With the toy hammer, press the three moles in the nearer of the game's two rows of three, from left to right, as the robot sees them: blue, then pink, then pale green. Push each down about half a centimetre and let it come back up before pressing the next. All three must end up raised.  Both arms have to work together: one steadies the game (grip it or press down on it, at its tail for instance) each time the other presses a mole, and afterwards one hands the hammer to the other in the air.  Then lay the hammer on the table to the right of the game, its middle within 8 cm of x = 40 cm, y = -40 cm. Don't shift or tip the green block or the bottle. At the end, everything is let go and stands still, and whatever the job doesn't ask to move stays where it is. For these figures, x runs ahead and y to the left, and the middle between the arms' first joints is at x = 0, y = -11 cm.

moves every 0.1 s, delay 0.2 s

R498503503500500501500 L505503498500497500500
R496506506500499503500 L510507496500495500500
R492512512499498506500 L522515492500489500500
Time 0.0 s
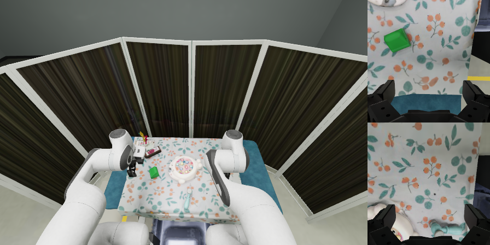C546 R552714356501600498497498400085e548626240 L423711360500600501500501400085e424627241

R487519517498497509500 L533522488500485500500
R487521516498497509500 L532522488500486499500
R484526521497496511500 L534525485501485499500
R482529524496496512500 L536525484501483498500
R482528525496496513500 L535524484502483498500
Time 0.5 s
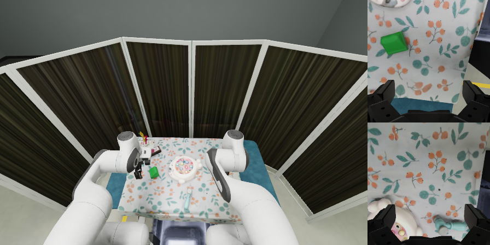C546 R550716360496600500498500400085e549625243 L431716358498600500513500401085e426627241

R481529528496496513500 L537525482502482498500
R480530531496495514500 L538525481502482498500
R482528529496495513500 L535523482502483499500
R482529530496495513500 L536524481502482499500
R481530532497495513500 L537525481502481499500
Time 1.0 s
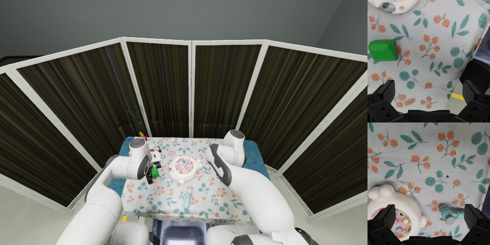C546 R543726368479598498503498400085e552621258 L445725353499600499536499407085e428627240

R482528530497495512500 L534524483502483499500
R482530531497495512500 L535525483501482499500
R482531532497495513500 L536526483501481498500
R483530530498496512500 L534525484501482498500
R484531531498496512500 L535527484500482498500
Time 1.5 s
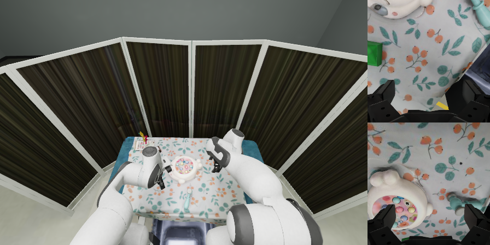C546 R537734377464593495508497400085e553619275 L458733348499600500556501417085e430628239

R483532532498496512500 L537530484499482498500
R484530530498496511500 L535529485499483498500
R483531531498495511500 L537530485498482499500
R482531531497495512500 L539531484498481498500
R483529528497495512500 L536529485498483498500
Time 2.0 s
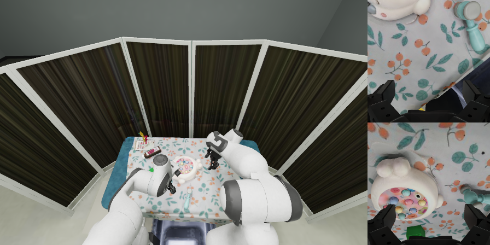C546 R532742386453588493511499401085e551621290 L469740343499600502571502430085e431628240

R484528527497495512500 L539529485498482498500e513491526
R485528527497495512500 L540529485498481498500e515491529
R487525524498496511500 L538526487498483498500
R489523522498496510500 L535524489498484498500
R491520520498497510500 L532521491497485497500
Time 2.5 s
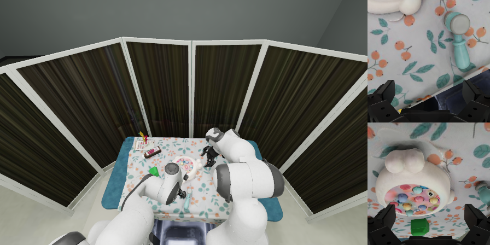C546 R526750394443581489516499401085e549626307 L481749337498600503585503447085e435626246

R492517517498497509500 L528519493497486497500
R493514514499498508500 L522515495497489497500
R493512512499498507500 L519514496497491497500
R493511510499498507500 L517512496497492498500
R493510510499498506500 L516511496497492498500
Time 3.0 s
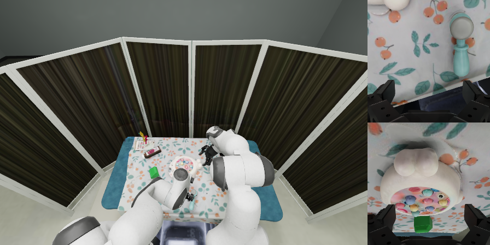C546 R524756400437576487519499402085e548631316 L490755334498600502592503461085e439624253

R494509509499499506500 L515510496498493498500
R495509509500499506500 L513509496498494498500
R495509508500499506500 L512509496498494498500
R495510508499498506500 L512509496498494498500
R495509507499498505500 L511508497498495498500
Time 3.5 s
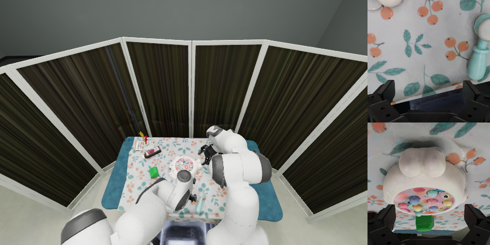C546 R522757402434574486520499402085e548633320 L495758333499600502595502468085e441623257

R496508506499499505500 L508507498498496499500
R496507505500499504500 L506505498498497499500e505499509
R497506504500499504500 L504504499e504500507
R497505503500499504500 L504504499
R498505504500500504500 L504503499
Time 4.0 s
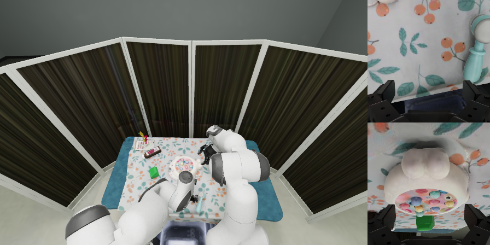C546 R521759403433573485521499402085e548635322 L497759332499600502596502471085e442623259

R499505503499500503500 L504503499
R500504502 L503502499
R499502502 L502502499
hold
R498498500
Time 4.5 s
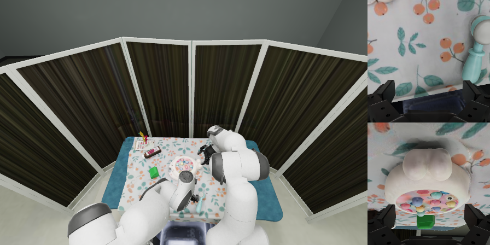C546 R521760404431571485521499402085e549636324 L497760332500600500596501472085e443623260

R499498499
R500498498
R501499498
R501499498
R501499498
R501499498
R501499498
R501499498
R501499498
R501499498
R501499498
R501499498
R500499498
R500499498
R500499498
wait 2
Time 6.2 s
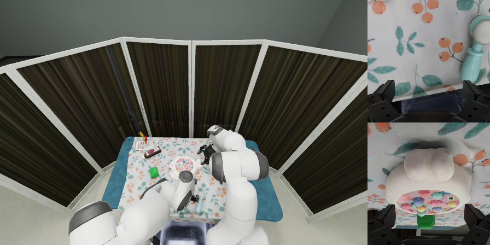C546 R521760404431571485521500402085e549637324 L498760332500600500596500473085e443623261

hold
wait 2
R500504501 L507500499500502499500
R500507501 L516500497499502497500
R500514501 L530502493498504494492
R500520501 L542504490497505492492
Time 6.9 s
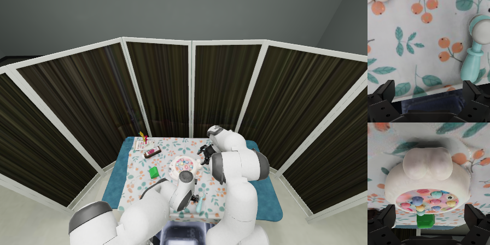C546 R521760403431571485521499402085e549636324 L499760332501600500596500471085e443622262

R499523503 L545507488496505491492
R499529504 L544520487494504491500
R498532506 L539532488493502492500
R498529506 L531533491492500494500
R497529507 L527532490491499493492e482507614
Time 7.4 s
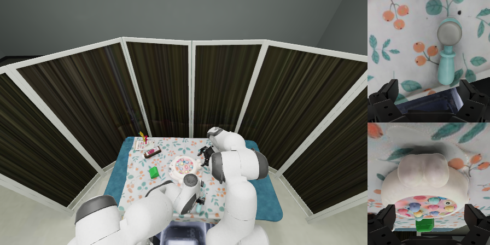C546 R521764402431571484520498402085e549637326 L509761329506600503593495465077e444622268

R497529508 L525530489490499492492
R497528509503500501500 L519529490491499494489
R497527510503500501500 L514529490493499497500
R498522510 L511522490495499498500
R498519510 L510519491496499499500
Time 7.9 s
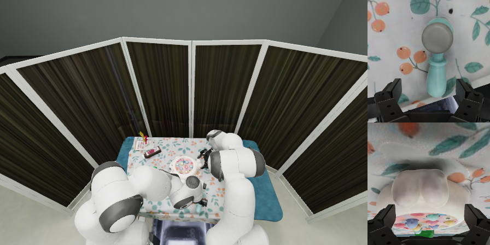C546 R521771401431571484520498402085e548640329 L514771329510599499593490464067e441623295

R498517510 L509517493
R498516510 L507517495
R498516509 L507517495
R499516509 L507517495
R499516509 L507518495
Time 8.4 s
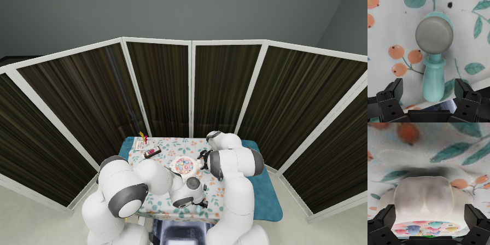C546 R521774401431571485519498402085e548642330 L516775328511599498593489465065e443626303

R499517509 L507519495
R499517509 L506518494
R499516510 L506516494
R498514510 L505513494
R498512511 L505511495
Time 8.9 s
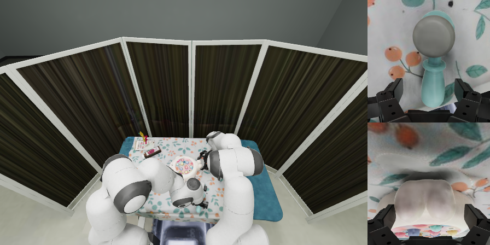C546 R521776401431571485519498402085e548643331 L516778328511599497593488465065e445628307

R498511511 L504510496
R498510511 L504510496
R499509510 L504509496
R499507507 L503507496
R500504504 L502504498
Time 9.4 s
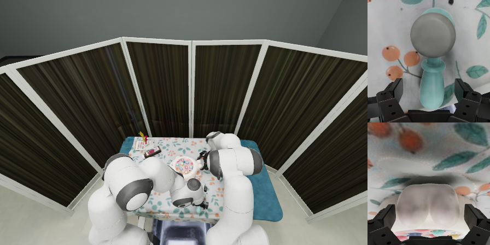C546 R521777402431571485520499402085e548644332 L517780327511599497593488466065e446629308

hold
R500498500
R500496499 L499497501
R500496499 L499497501
R500496499 L499497501
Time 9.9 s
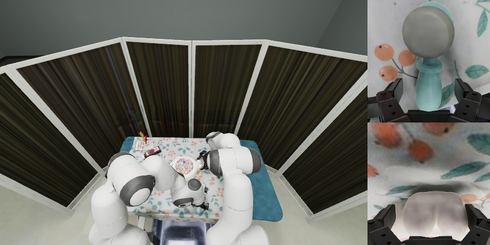C546 R521779404431571486520500402085e549646334 L518782326512599494593487466065e447630311

R500496499 L499497500
R500496499 L498497500
R500496499 L498497500
R500497499 L498497500
R500498498 L498497500
R500499498 L498498500
R500500497 L498498500
R500500497 L497499499
R500500497 L497500498
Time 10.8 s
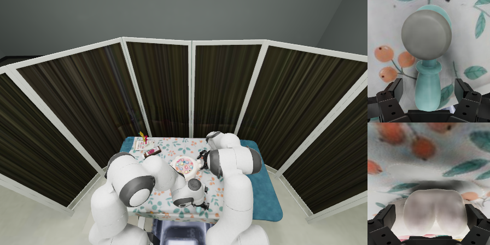C546 R521779404431571486520501402085e549646334 L518781327512599495593487466065e447630311

R500500497 L497501498
R500500497 L497501499
R500500497 L498501500
R500500498
hold
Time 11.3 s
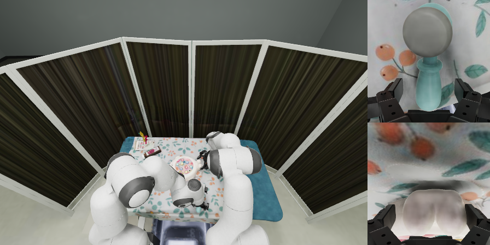C546 R521779404431571486520500402085e549646334 L518781326512599495593488466065e446630310

hold
hold
hold
R500500500500500500460 L500500501500500500460
R500500500500500500460 L500500501500500500460
R500500500500500500460 L500500501500500500460
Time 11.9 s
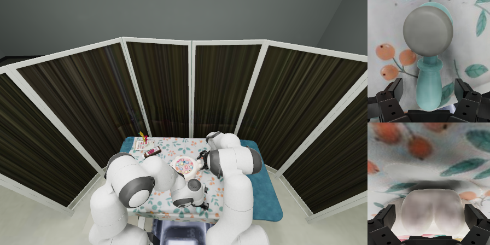C546 R521779404431571486520500402085e549645334 L518781326512599495593488466065e446630310

R500500500500500500460 L500500501500500500460
R500500500500500500460 L500500501500500500466
R500500500500500500460 L500500501500500500470
L500500501500500500470
L500500500500500500470
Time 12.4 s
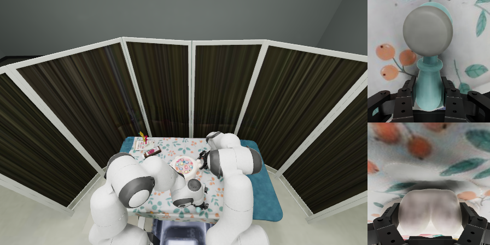C546 R521779404431571486520500402071e549645334 L518781326512599495593488466030e446630310

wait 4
L498494502500501501490
L496487505500502501490
R500503500 L493474509500504501490
R500505500 L491464512500506502490
R500507500 L486458515500508502490
R500508500 L482456517501509503490
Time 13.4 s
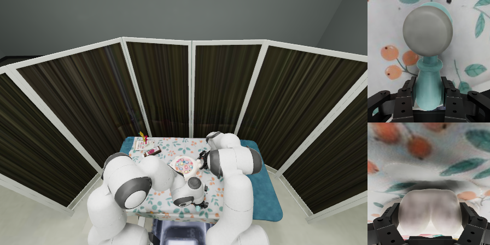C546 R521779404431571486520500402071e549645334 L517777328510599494593488464030e444628307

R500509500 L482464516502508504490
R500509500 L479467520503510505490
R500509500 L479467523504511506490
R500509500 L484464525503512505490
R500509500 L485466529502514504490e507500464
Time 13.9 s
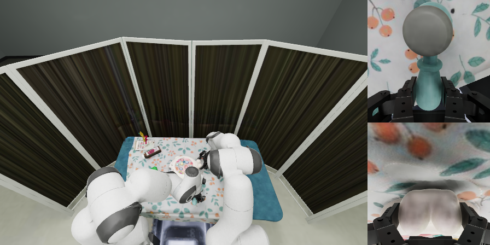C546 R521779404431571486520500402071e549645334 L509764334505599491589492455030e442622286

R500509500 L485470531500516503490
R500509500 L487477528498515502490
R500509500 L483485530497517503490
R500509500 L481491532497518504490
R500509500 L483495531496517503490
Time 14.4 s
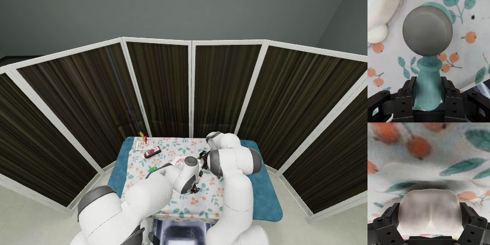C546 R521779404431571486520500402071e549645334 L501754345496600494582500442030e445622273

R500509500 L484498532495518503490
R500509500 L484501533494518502490
R500509500 L488502531493517501490
R500509500 L488504532493517500490
R500509500 L488505534492518501490
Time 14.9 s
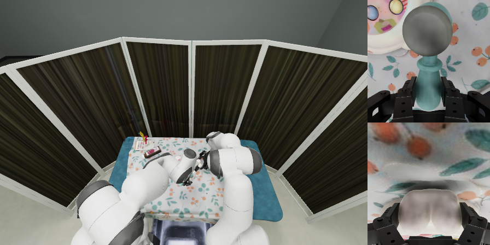C546 R521779404430570486520500402071e549645334 L489752358483599497568509427030e443621280

R500509500 L490505532493517500490
R500509500 L489507534492517500490
R500509500 L488509536493518500490
R500509500 L490509532493516500490
R500509500 L492510530493515500490
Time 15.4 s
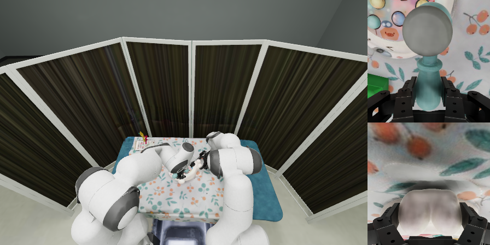C546 R521779404430570486520500402071e549645334 L478752371473596499550512414030e436622294

R500509500 L494511527494514500490
R500509500 L496510524495513499490
R500509500 L501510518495510498490
R500509500 L502509515495509499490
R500509500 L503508514496508499490
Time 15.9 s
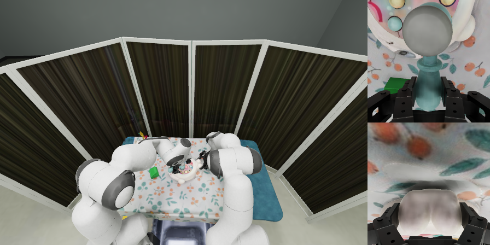C546 R521779404430570486520500402071e549645334 L471754381469595500537511408030e430624305

R500509500 L504508514496508499490
R500509500 L505509513496507498490
R500509500 L505509512496507498490
R500509500 L506509511496506498490
R500509500 L506509511496506498490
